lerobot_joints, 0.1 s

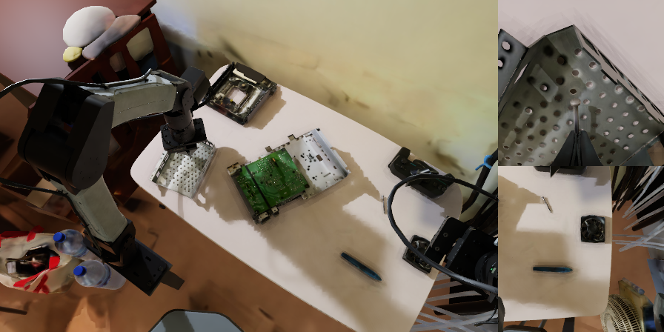R joints -12 78 98 -84 -5 -12, 275 -290 308, 45 0 -89, 2 -100 1, 98. L joints 7 101 60 -50 0 -40, 287 278 27, -2 -1 -100, 73 -68 -1, 3. Camera 34 -71 789, 36 23 -90, 54 -84 0
{"right_j1.pos": -12.0, "right_j2.pos": 77.7, "right_j3.pos": 98.2, "right_j4.pos": -84.4, "right_j5.pos": -5.2, "right_j6.pos": -12.1, "right_grip.pos": 100, "left_j1.pos": 7.2, "left_j2.pos": 101.2, "left_j3.pos": 60.1, "left_j4.pos": -50.4, "left_j5.pos": 0.4, "left_j6.pos": -40.0, "left_grip.pos": 3}

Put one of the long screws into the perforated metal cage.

{"right_j1.pos": -12.0, "right_j2.pos": 77.7, "right_j3.pos": 98.2, "right_j4.pos": -84.4, "right_j5.pos": -5.2, "right_j6.pos": -12.1, "right_grip.pos": 100, "left_j1.pos": 7.8, "left_j2.pos": 101.8, "left_j3.pos": 59.6, "left_j4.pos": -49.2, "left_j5.pos": 0.1, "left_j6.pos": -39.5, "left_grip.pos": 0}
